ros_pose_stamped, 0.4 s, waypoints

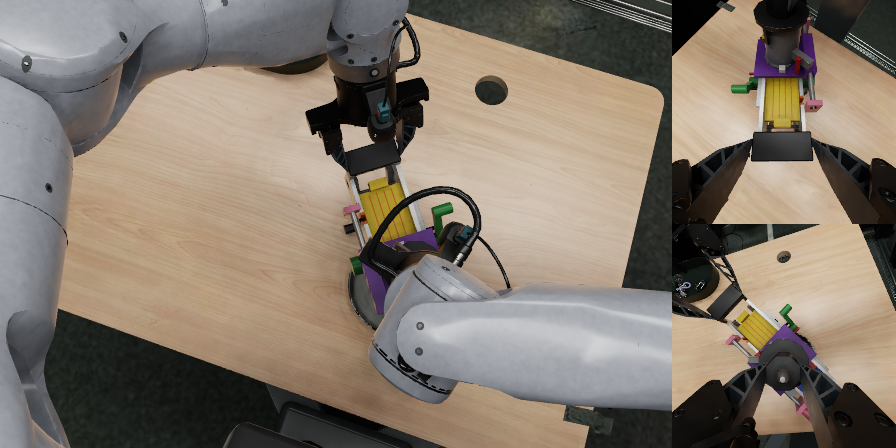R 292 -8 169, 40 6 -91, -19 -97 -14, 32. L 422 91 133, -26 -22 -94, -60 80 -2, 68. Camera 93 23 937, 27 9 -96, 33 -95 0
right_pose: {position: {x: 0.2920, y: -0.0078, z: 0.1693}, orientation: {x: -0.972, y: 0.108, z: -0.200, w: 0.051}}
right_gripper: {position: 0.0320}
left_pose: {position: {x: 0.4223, y: 0.0906, z: 0.1335}, orientation: {x: 0.313, y: -0.934, z: 0.063, w: 0.163}}
left_gripper: {position: 0.0681}

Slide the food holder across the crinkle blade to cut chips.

right_pose: {position: {x: 0.2705, y: -0.0256, z: 0.1626}, orientation: {x: -0.974, y: 0.105, z: -0.194, w: 0.043}}
right_gripper: {position: 0.0000}
left_pose: {position: {x: 0.4242, y: 0.0951, z: 0.1315}, orientation: {x: 0.317, y: -0.933, z: 0.059, w: 0.160}}
left_gripper: {position: 0.0275}
